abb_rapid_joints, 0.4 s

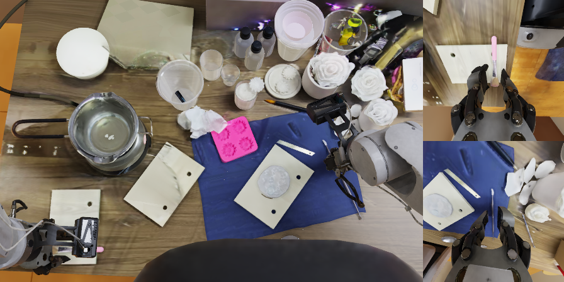R joints -23 -36 4 -99 -17 23 59, 411 -223 37, 20 9 -98, 44 -90 0, 20. L joints -30 -74 108 -120 19 13 24, 201 313 36, 0 -26 -96, -100 -4 1, 25. Camera 181 25 992, 25 1 -97, 5 -100 0
T_ROB_R: MoveAbsJ [-23.0,-36.3,4.4,-99.5,-16.9,23.4,59.4], vmax, fine, tool0;
T_ROB_R: g_MoveTo 20.0;
T_ROB_L: MoveAbsJ [-29.6,-74.2,107.6,-120.4,19.4,13.5,24.2], vmax, fine, tool0;
T_ROB_L: g_MoveTo 25.1;

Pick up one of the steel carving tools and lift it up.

T_ROB_R: MoveAbsJ [-25.1,-38.0,3.4,-96.7,-17.6,23.2,57.1], vmax, fine, tool0;
T_ROB_R: g_MoveTo 14.5;
T_ROB_L: MoveAbsJ [-41.6,-77.2,112.7,-128.1,21.2,10.0,26.6], vmax, fine, tool0;
T_ROB_L: g_MoveTo 25.8;
